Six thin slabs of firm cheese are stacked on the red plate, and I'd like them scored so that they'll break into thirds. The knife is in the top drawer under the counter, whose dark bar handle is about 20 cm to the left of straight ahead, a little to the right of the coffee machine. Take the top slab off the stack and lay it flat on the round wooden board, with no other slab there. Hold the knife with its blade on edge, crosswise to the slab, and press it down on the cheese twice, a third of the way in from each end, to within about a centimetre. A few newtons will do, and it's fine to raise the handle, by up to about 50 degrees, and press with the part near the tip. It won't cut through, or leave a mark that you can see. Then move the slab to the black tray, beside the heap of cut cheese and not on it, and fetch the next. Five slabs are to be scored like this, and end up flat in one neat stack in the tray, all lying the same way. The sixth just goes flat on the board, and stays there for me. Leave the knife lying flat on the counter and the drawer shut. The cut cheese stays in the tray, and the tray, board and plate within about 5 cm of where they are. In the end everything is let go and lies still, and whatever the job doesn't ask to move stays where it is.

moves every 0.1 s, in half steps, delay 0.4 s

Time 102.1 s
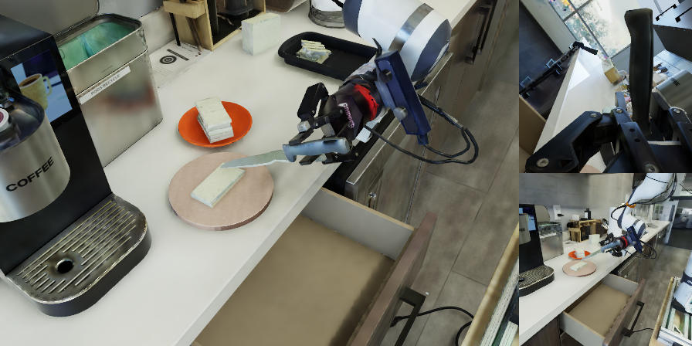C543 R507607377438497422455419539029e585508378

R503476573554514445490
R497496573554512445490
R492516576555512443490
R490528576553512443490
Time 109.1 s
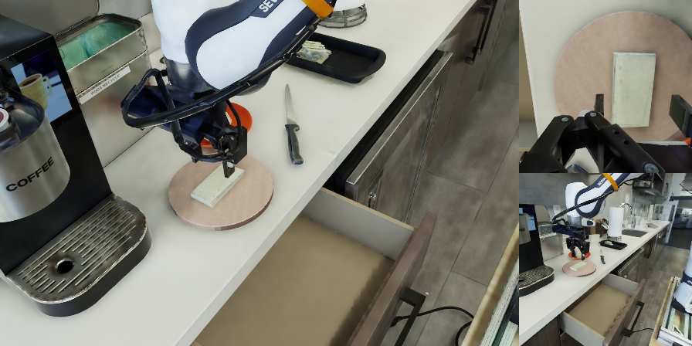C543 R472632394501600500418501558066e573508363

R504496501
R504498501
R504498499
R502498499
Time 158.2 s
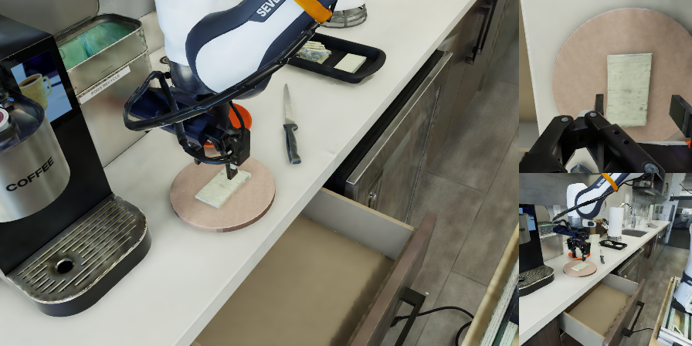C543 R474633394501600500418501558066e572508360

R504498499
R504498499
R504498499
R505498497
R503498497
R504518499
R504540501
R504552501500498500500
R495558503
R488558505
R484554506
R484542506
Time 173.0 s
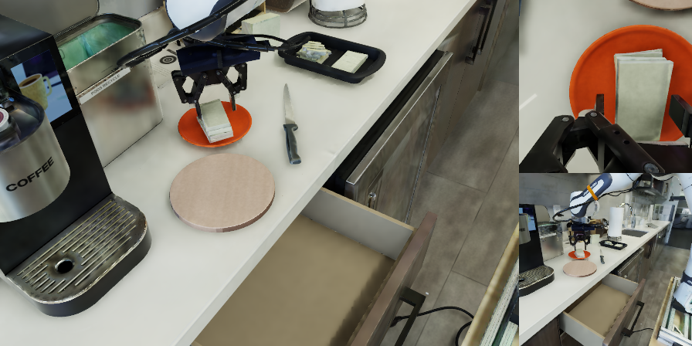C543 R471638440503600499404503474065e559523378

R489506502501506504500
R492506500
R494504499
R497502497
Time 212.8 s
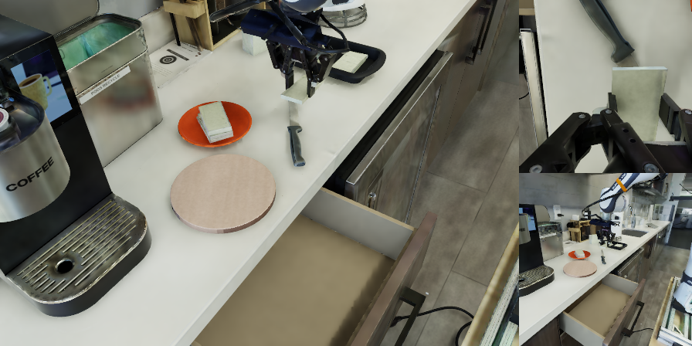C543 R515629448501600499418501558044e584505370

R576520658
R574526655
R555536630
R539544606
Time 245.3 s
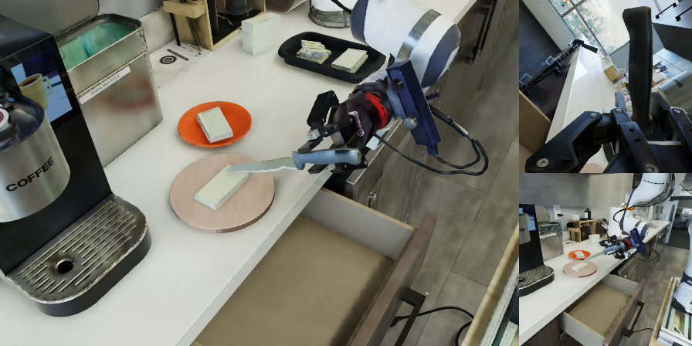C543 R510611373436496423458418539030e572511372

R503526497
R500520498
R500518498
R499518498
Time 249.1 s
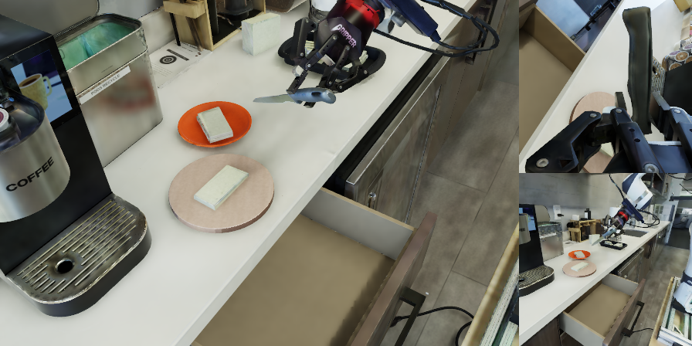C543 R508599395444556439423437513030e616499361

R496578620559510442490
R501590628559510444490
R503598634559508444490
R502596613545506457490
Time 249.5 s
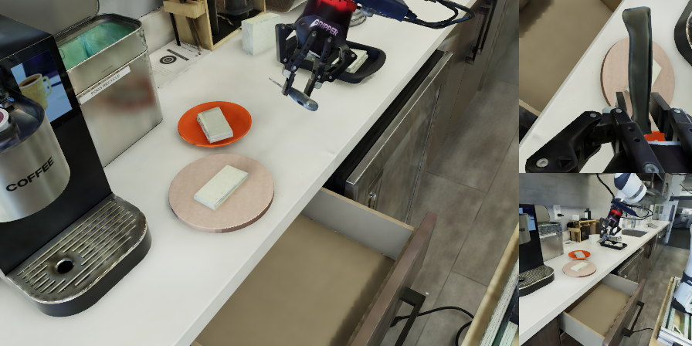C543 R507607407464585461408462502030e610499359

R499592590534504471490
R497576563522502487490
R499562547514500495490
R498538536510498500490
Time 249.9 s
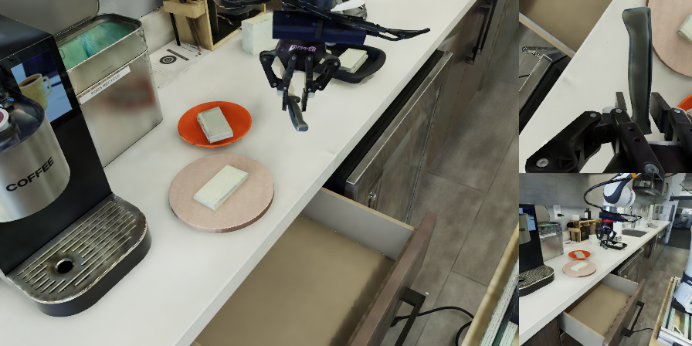C543 R508624422492599488400492500030e595501362

R497520530507498504490
R494504525507498506490
R491494520504498507490
R491490519504498507490
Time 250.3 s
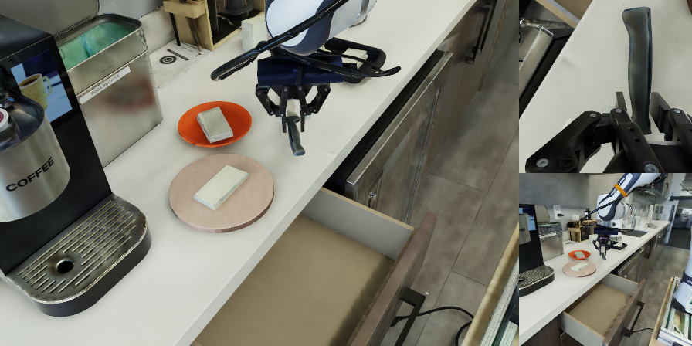C543 R509640428503600497400503502030e581505366

R490490518504498507490
R490492518504498509490
R492494517504498509490
R492494517503498507490
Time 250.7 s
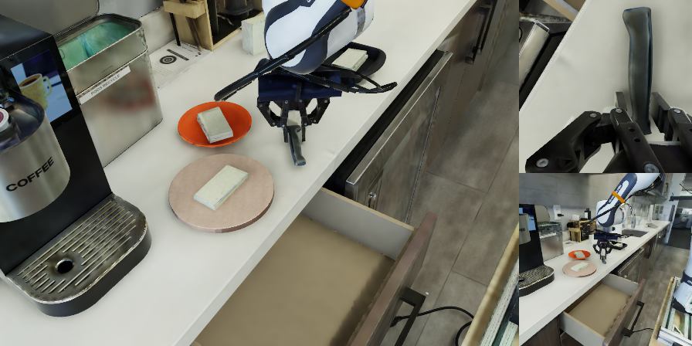C543 R509647429504600498400504502030e577508368

R494494515503496507490
R497494514503496507490
R497494514503496507490
R497494514503496507490
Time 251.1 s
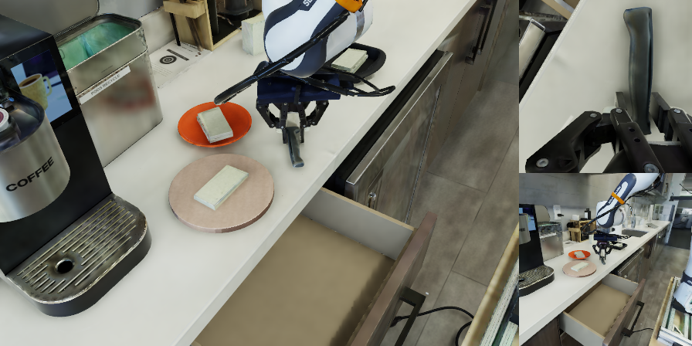C543 R509647429503600499400503502030e576508368

R497494514503496507490
R497494514503496507490
R499494512503496505490
R500494510
R500494510
R500494510
R502494509
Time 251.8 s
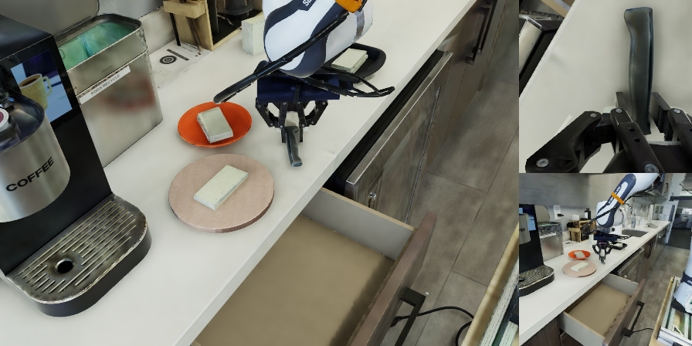C543 R508647430502600499400502503029e576508368

R503494507
R503494505
R503494503
R504494501
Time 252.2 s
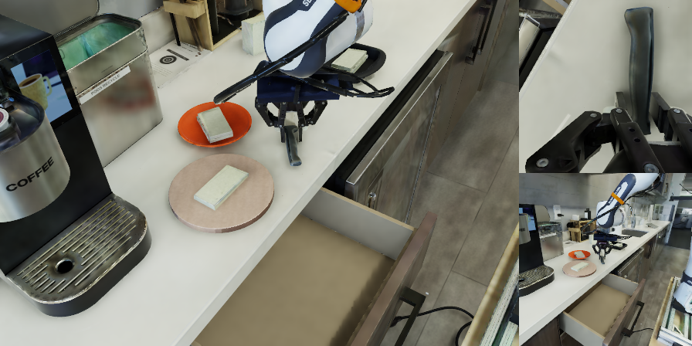C543 R508647431502600500400502502029e576508368

R502494499
R503494497
R503494497
R503494497
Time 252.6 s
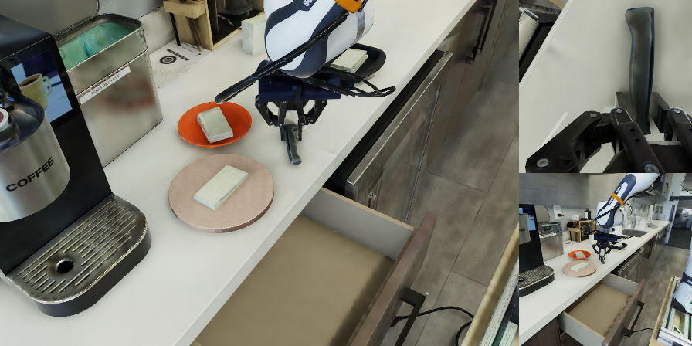C543 R508647432501600501400501501029e576508369

R503494497
R503494497
R503494497
R500494498
R499494498
R496494499
R496494499
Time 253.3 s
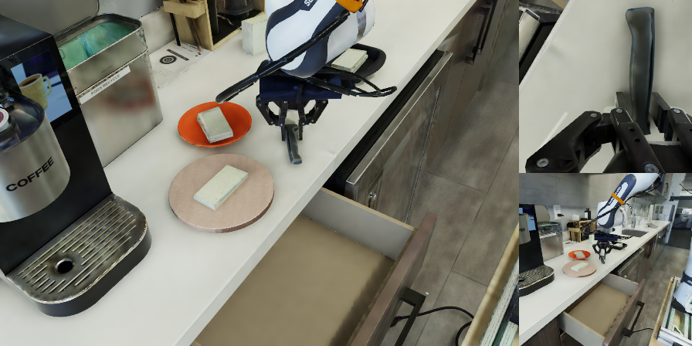C543 R508647432501600500400501501029e576508369

R496496499
R496496499500500500537
R498498500498500500537
R498498500498500500537
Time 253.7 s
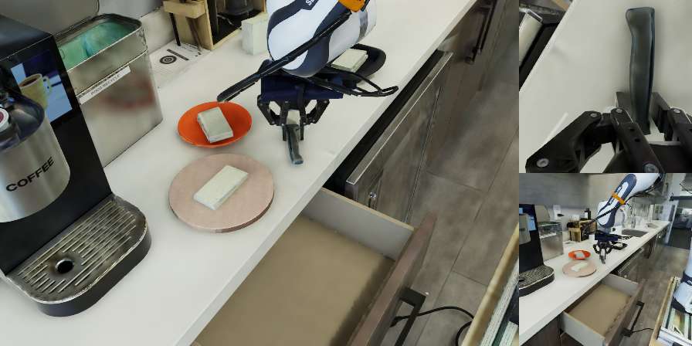C543 R508647431501600500400501501029e576508368

R499498498498500500528
R499480496499500498520
R497460493499502498511
R473434467499510498500
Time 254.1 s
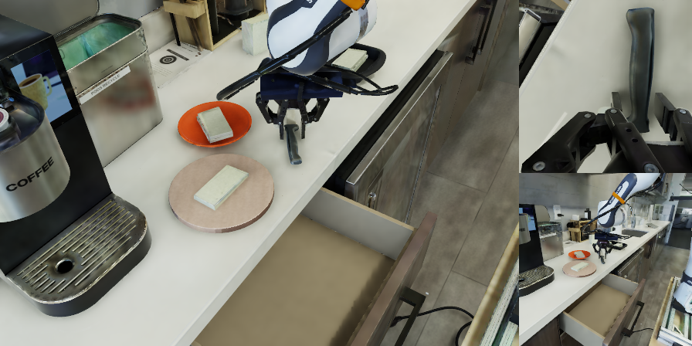C543 R508646431500600500400500501041e577508368

R449416445500520498500
R424424414501536496500
R408442394503548495500
R400470386503558495500
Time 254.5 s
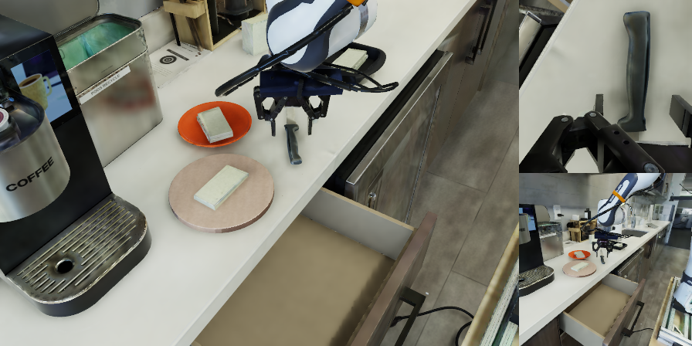C543 R507644430500600500400500501066e578507367

R396490385504564493500
R400502392504564493500
R400508402504564491500
R416514429504554491500
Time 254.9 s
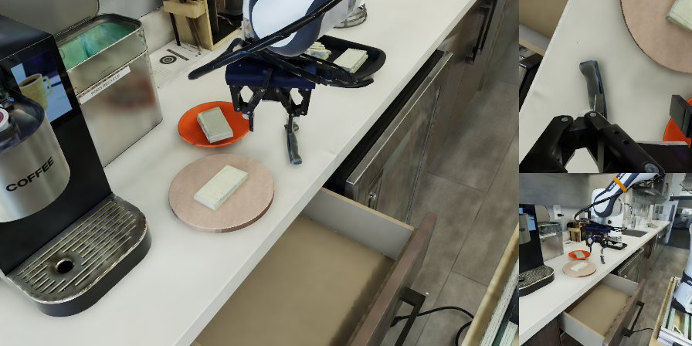C543 R496633417498600498401498517066e582504363

R431516451506544491500
R457516482506530493500
R475516500506518493500
R489512512506512493500
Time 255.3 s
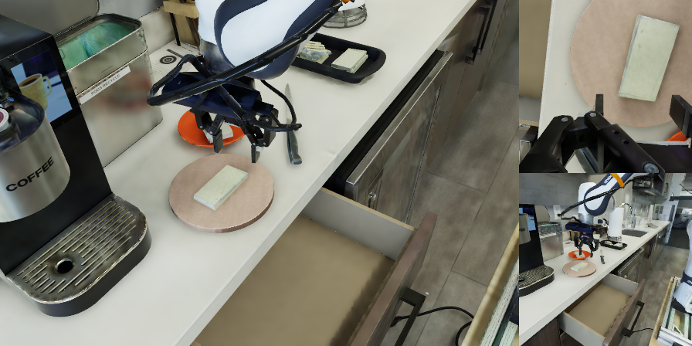C543 R481630397497600497410499544066e578505359

R493510513506508493500
R495510513506506493500
R495510513506506493500
R495510511503504495500
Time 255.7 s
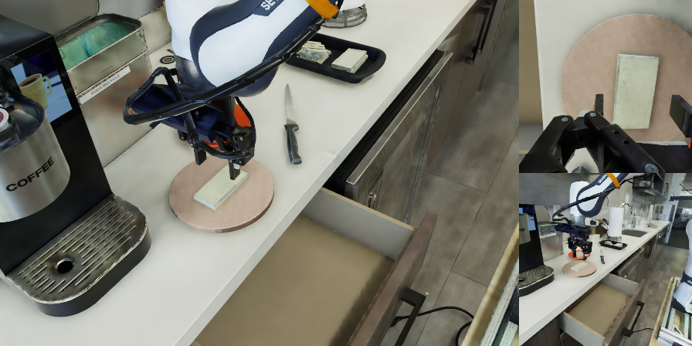C543 R475631392498600498417499555066e574506357

R496510509
R497506505
hold
hold
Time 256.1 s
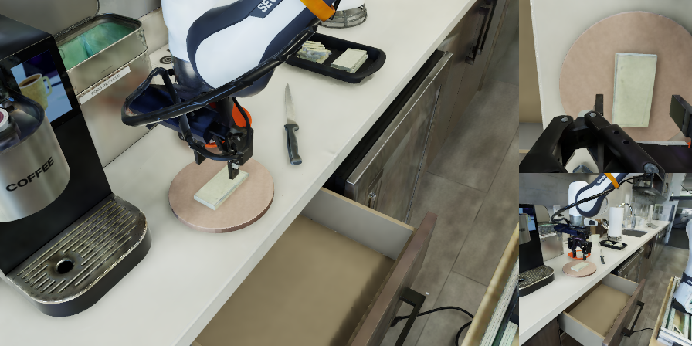C543 R474632392499600499418500557066e573507357

R502496499
R502496499
R503498497
R503498497
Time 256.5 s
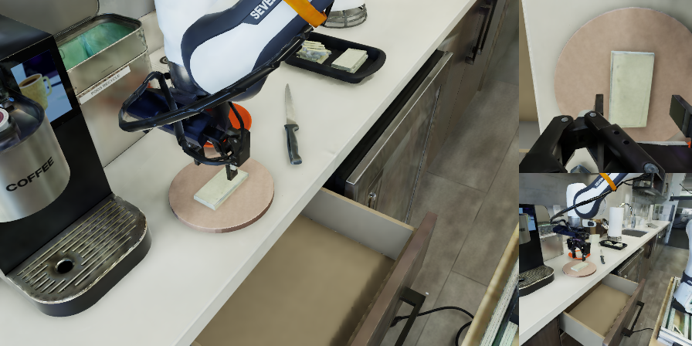C543 R474633393501600500419501558066e571508357

R503498497
R504498499
R504498499
R504496499
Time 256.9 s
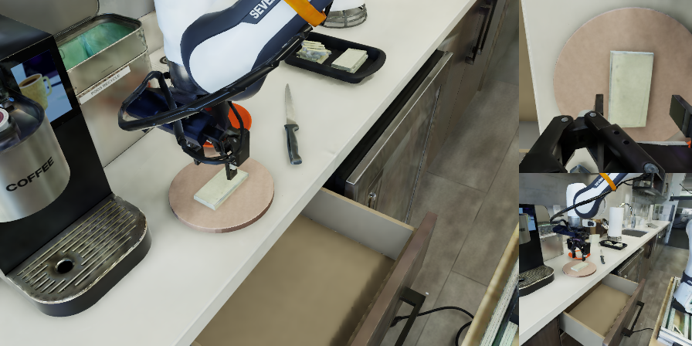C543 R474633393501600500419501558066e571508358

R500518498500502500500
R498538500
R498552500
R494560501
R489562502
R487558501501504504500
R487544501501504506500
R485530501501504506500
R486518499499504506500
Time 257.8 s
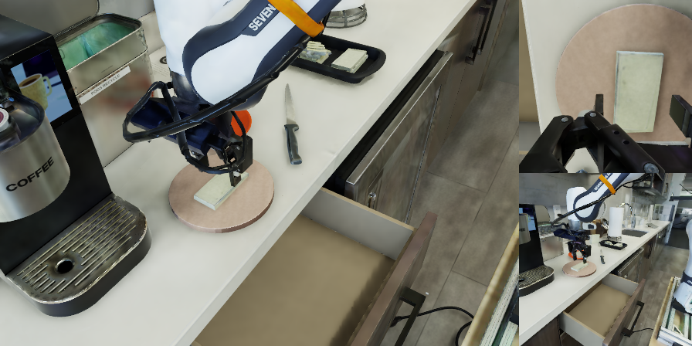C543 R475637393503600500419503558066e569509358

R486512499499504506500
R486510499499504506500
R486510499499504506500
R488512497499504506500
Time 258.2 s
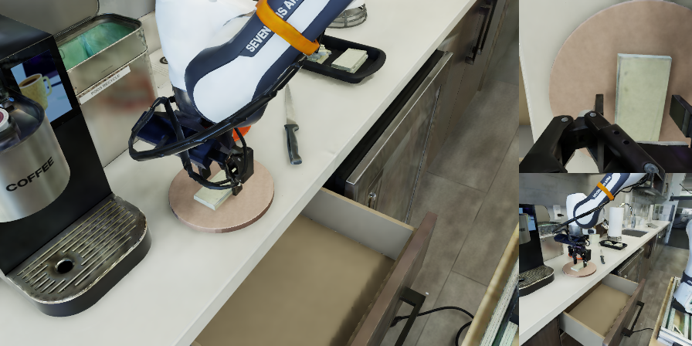C543 R475642393503600500419503558066e566511358

R492510498
R496508499
hold
hold
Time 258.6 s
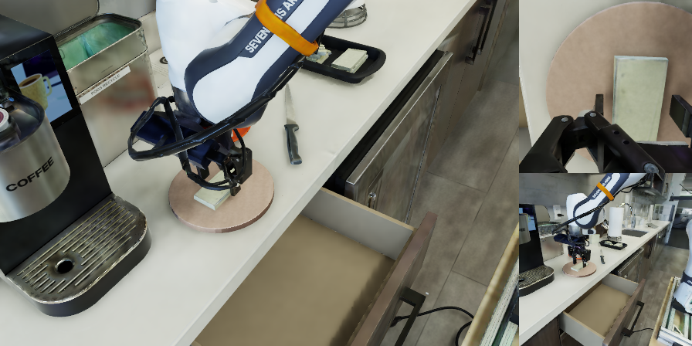C543 R474643394502600500419501559066e566511358

hold
hold
hold
hold
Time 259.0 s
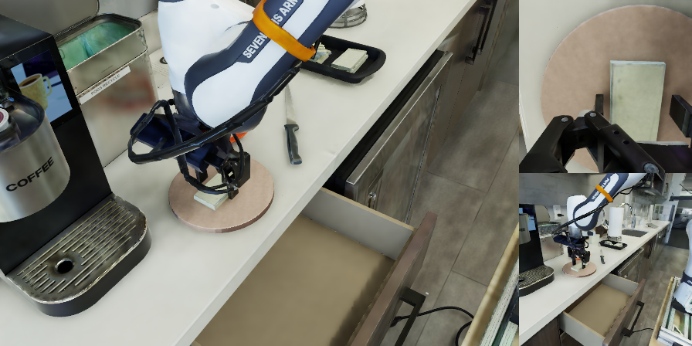C543 R473644393501600500420501560066e565512358

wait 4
R502498499500498500460
R502496499500498500460
R502496499500498500460
R502496499500498500460
R502498499500498500460
R502498499500498500460
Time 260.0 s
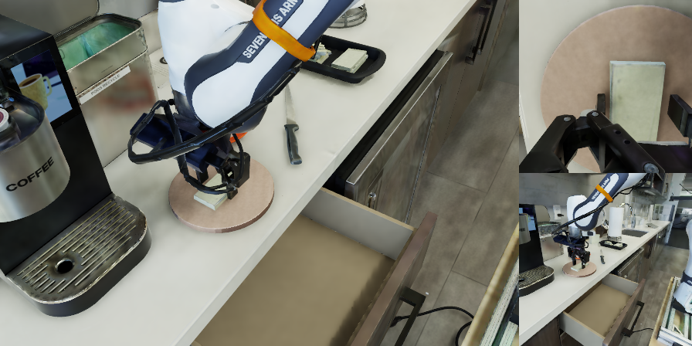C543 R473644393501600500420501560058e565512358

R502498499500498500460
hold
hold
hold
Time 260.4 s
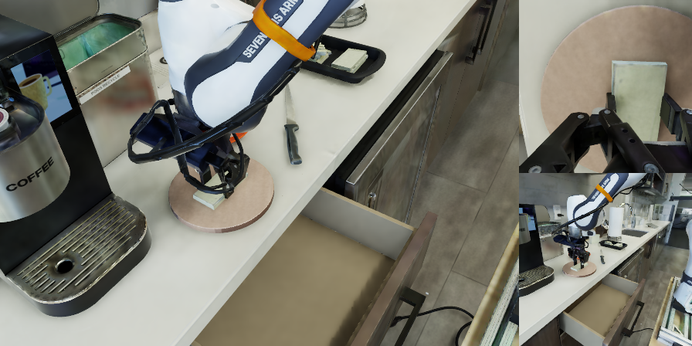C543 R473644393501600500420500560046e565512358

hold
R503478507
R507454512
R532430547
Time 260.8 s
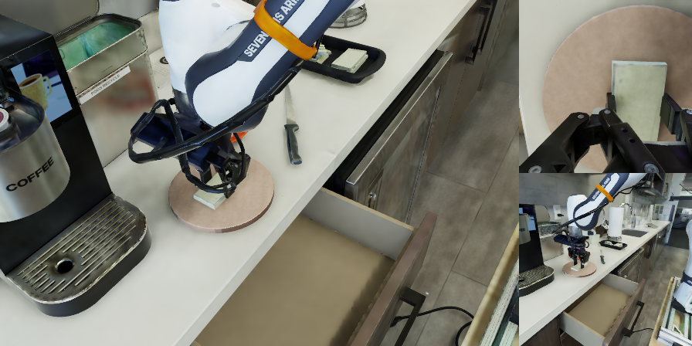C543 R473644393500600500419500559046e566511358

R561412580
R593426619
R614446642
R623472650501498494490
R623490648501498494490
R620498646502496492490
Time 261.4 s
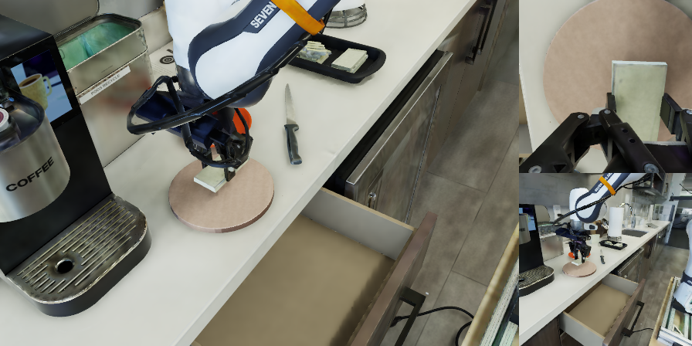C543 R475635399498600499419499559046e571508359

R614500644501496494490
R610500643501498494490
R608498645
R605498646
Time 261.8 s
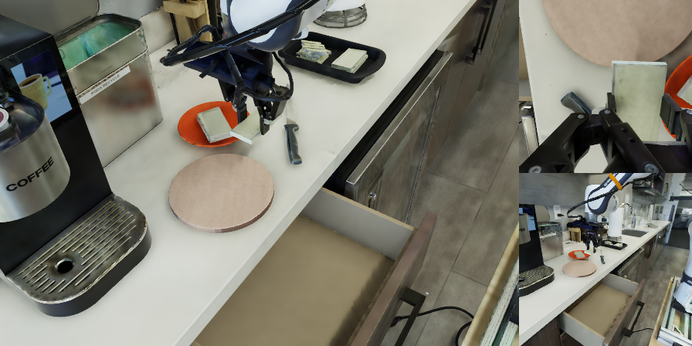C543 R492630421498600499420499559046e579505363

R601500647
R595502652497498497490
R593504656497498495490
R592506659497498495490
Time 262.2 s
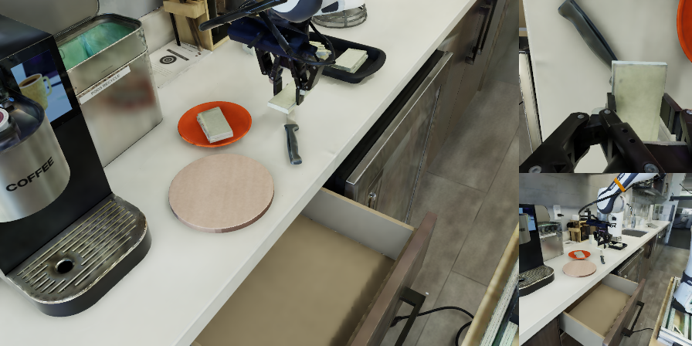C543 R509630443499600501419499559046e582505368

R591508661497498493490
R588512657496498493490
R585516652495498495490
R565520626495498495490
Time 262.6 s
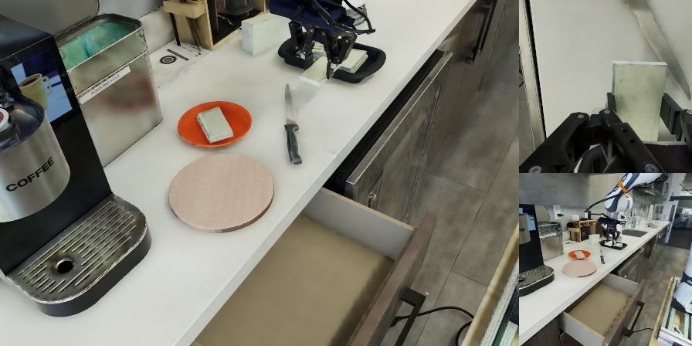C543 R526629464498600501419498558046e583507373

R546524601497498495490
R520520564497500495490
R501516537495500495490
R493510521495500495490
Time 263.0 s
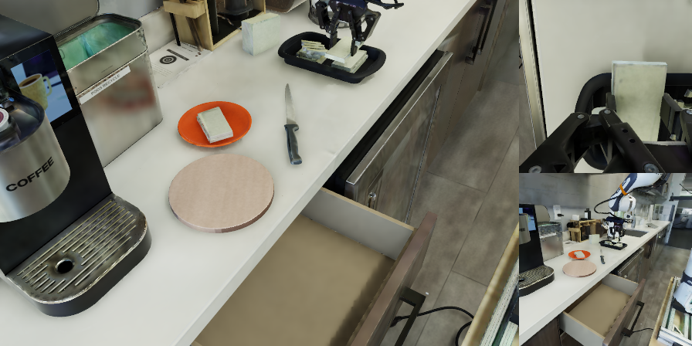C543 R541629484498600501418498558046e581511382

R492506515
R493504513
R495506511
R497506512
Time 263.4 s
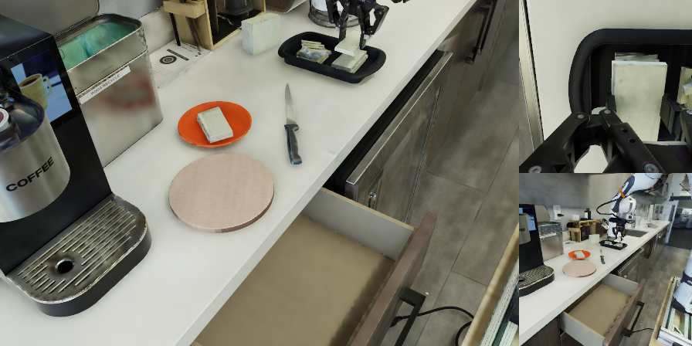C543 R546631493499600501418498558046e578515387

R500506510
R503504507
R503502505
hold
